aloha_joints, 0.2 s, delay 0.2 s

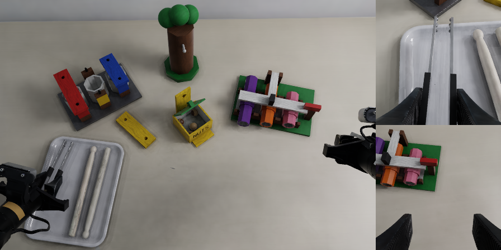R joints -4 54 -40 1 43 -1, 248 -331 220, 63 -6 -78, -11 -99 -2, 58. L joints 49 91 -4 74 -45 -13, 223 331 46, 71 -21 -68, -27 -96 2, 31. Camera -2 1 856, 41 0 -91, 0 -100 0
[0.864, 1.593, -0.072, 1.297, -0.785, -0.226, 0.33, -0.075, 0.935, -0.694, 0.015, 0.750, -0.021, 0.61]

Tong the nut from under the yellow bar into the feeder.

[0.861, 1.683, -0.055, 1.199, -0.827, -0.091, 0.31, -0.075, 0.935, -0.694, 0.015, 0.750, -0.021, 0.61]
